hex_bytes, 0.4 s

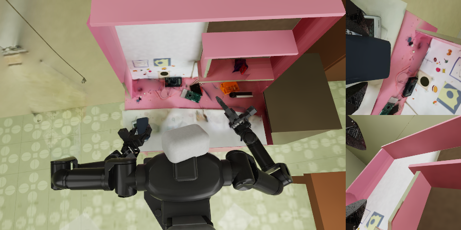R 254 1055 428, -66 -50 57, -4 77 63, 92. L -182 1243 318, 19 56 81, 91 -41 7, 87. Camera 1345, 0 95 30, 100 0 0

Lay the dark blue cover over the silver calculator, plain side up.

8038017FD8008008000007616687F39E57A38A2809
